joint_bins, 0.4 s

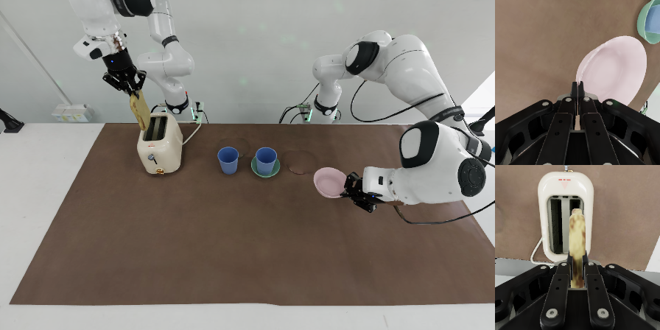R joints 3 -39 -5 -133 -4 93 -5, 339 -424 297, -1 -1 -100, 11 -99 1, 14. L joints 3 43 -20 -55 -5 77 45, 646 286 144, -38 -26 -89, -73 -50 46, 3. Camera 993 -39 788, -59 1 -81, 1 100 1

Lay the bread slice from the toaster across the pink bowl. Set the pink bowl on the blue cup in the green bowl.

128 128 128 128 128 128 128 38 128 128 128 128 128 128 128 1
